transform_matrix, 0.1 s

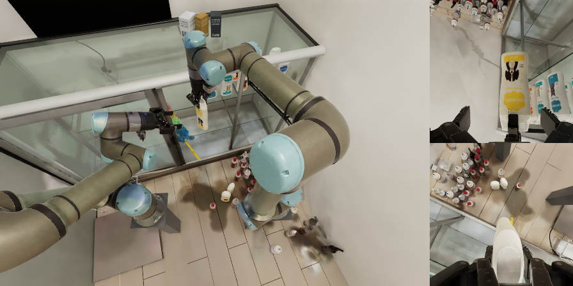R 419 31 976, -1 0 -100, -64 77 0, 38. L 330 142 976, 40 -79 -47, 88 47 -5, 88. Camera -197 1 1631, 52 -3 -86, -5 -100 1
right matrix: -0.765 -0.644 -0.006 0.419 -0.644 0.765 -0.003 0.031 0.007 0.001 -1.000 0.976; gripper: 0.038
left matrix: -0.262 0.879 0.398 0.330 0.393 0.474 -0.788 0.142 -0.881 -0.049 -0.470 0.976; gripper: 0.088

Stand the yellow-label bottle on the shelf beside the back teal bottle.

right matrix: -0.766 -0.643 -0.006 0.419 -0.643 0.766 -0.003 0.031 0.007 0.001 -1.000 0.976; gripper: 0.000
left matrix: -0.179 0.913 0.366 0.309 0.387 0.408 -0.827 0.135 -0.905 -0.006 -0.426 0.971
